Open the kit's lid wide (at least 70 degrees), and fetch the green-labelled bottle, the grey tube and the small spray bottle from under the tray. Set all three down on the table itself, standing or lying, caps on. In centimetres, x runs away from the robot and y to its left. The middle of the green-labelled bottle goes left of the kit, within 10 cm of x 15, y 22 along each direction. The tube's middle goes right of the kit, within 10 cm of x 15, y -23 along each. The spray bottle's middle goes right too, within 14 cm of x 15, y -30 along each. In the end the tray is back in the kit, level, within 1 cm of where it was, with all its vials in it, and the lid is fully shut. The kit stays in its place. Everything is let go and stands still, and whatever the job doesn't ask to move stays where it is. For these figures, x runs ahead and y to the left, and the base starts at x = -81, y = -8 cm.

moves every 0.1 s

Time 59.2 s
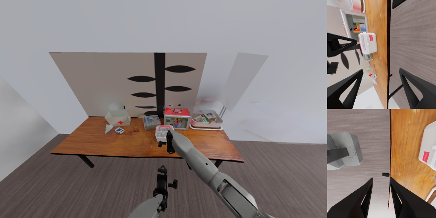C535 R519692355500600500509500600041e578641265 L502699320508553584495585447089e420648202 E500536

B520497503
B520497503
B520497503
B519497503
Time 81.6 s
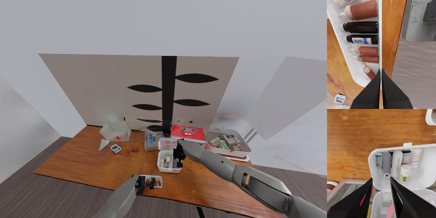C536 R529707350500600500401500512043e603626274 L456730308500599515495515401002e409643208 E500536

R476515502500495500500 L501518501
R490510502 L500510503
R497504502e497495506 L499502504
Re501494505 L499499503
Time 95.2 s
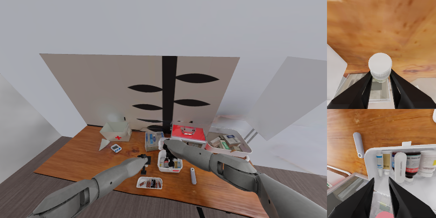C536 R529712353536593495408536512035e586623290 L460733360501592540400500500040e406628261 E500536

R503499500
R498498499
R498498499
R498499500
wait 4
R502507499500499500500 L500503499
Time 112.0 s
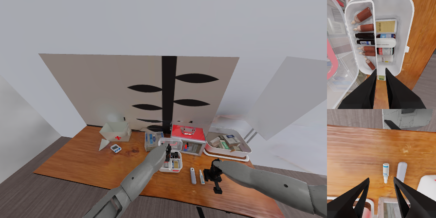C536 R590717316501600496400501508059e654604253 L505705352501599516495516401023e441646256 E500536

L497460511507500500508
L493448516509500500513
L493441519509500500509e489493508
L494439521509499500515e493491512
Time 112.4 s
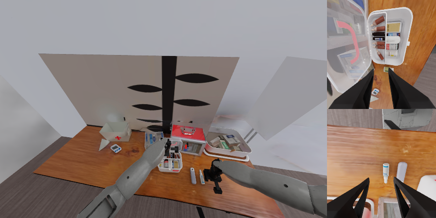C536 R590717316501600496400501508059e654604253 L504686357502597526495526404037e437644259 E500536

L497442523508499500511
L501457533502500500520
L499471545497500500515
L499489552494499501520
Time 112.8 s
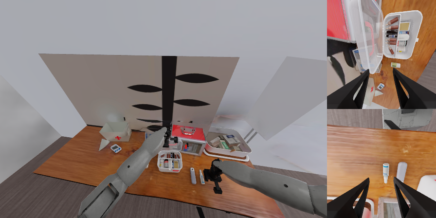C536 R590717316501600496400501508059e654604253 L503673369501596526496526404060e439639268 E500536

L504497550493499500513
L505517535494500500508
L504530520497500500500
L502535507e510498503
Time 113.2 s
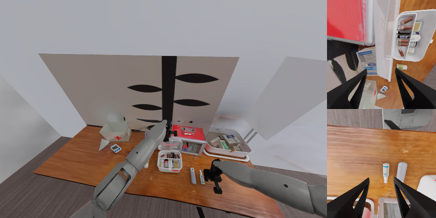C536 R587714314501600496400501509059e650601250 L502677382502598521495521402070e445632278 E500536

L501533501e506499501
L499519502
L497510504
L498503504
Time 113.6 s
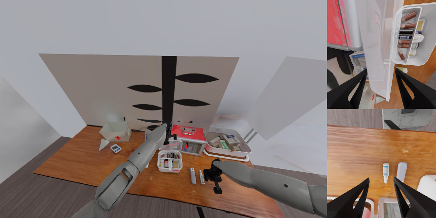C536 R587714314501600496400501509059e650601250 L502685381501598520495520402070e446632277 E500536

hold
hold
L499499501
L499499501
L499499501
L499499501
hold
L499498501
L499498501
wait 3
L500499498
L500499495
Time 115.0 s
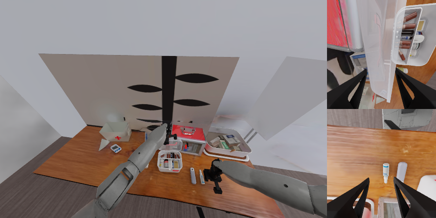C536 R587714314501600496400501509059e650601250 L502685382501598520495520402070e446633277 E500536

L500500489503500500495
L500499483505500499495
L497504474508500500494
L495508468510500500500
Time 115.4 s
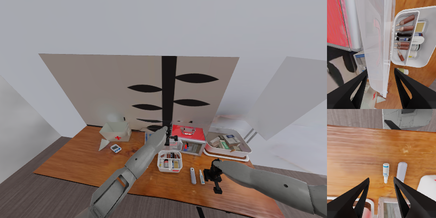C536 R587714314501600496400501509059e650601250 L503683377503595530495531405064e442637270 E500536

L494510463513500499500
L494513460515500499500
L495517458517499500500
L496520458519499499500
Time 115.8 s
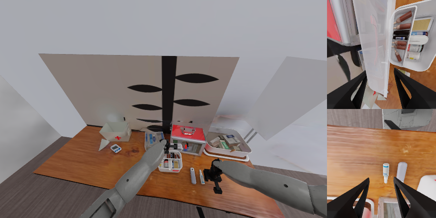C536 R587714314501600496400501509059e650601250 L501686366503585553496553415063e434644251 E500536

L498523459518500499500e495521430
L498526459518500499500e501519428
L498530461519500499500e505516427
L500533460520500498500e507513428
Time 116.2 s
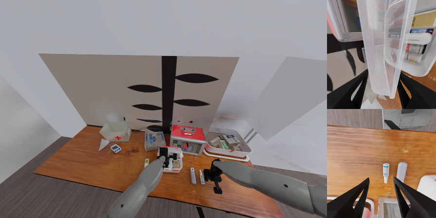C536 R587714314501600496400501509059e650601250 L499692357504570571496571430063e432650231 E500536

L503536460519500498500e510510433
L502537461517500499500e512507440
L501531465510500499506e510503454
L500524470503500499506
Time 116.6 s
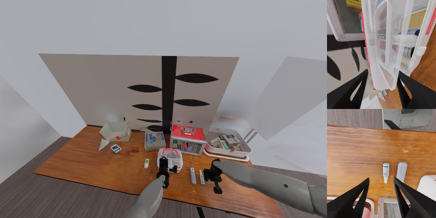C536 R587714314501600496400501509059e650601250 L499704344505555583497583445066e435653212 E500536

L500508478501500500510
L499497483502500500507
L499492477501500500510
L498492471500500500507
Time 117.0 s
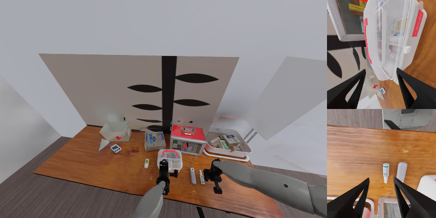C536 R587714314501600496400501509059e650601250 L500702338505553585498585447077e434652206 E500536

L496490470499500500509e495495471
L497488471499500500506e497495471
L499491477499499500505
L501494484
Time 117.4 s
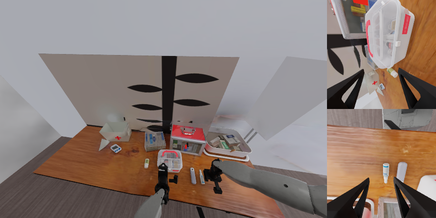C536 R587714314501600496400501509059e650601250 L499699329505553584498585447084e432651197 E500536

L501497493
L500497497e503499494
L498499498e503499495
L499500498
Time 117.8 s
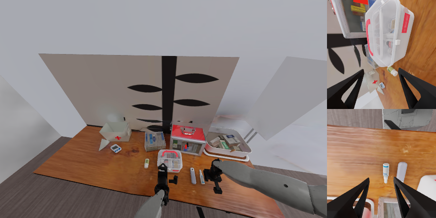C536 R587714314501600496400501509059e650601250 L497698328504553585497585447084e432651196 E500536

L502500497
L502499498
L502499498
hold
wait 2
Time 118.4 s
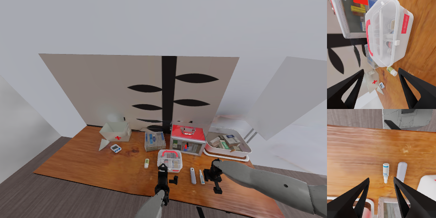C536 R587714314501600496400501509059e650601250 L498698328504553584498584447084e432651195 E500536

hold
hold
hold
hold
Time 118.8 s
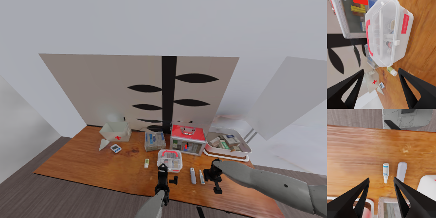C536 R587714314501600496400501509059e650601250 L498698328504553584498585447084e432651195 E500536

hold
hold
hold
hold
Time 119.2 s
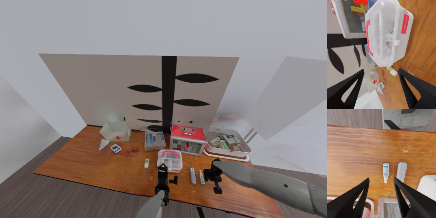C536 R587714314501600496400501509059e650601250 L498698328504553584498584447084e432651195 E500536

hold
hold
hold
hold
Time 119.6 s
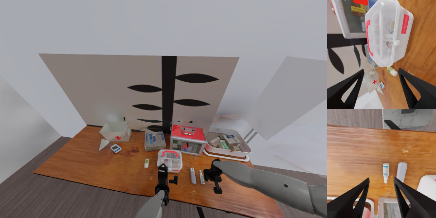C536 R587714314501600496400501509059e650601250 L498698328504553584498585447084e432651195 E500536

done
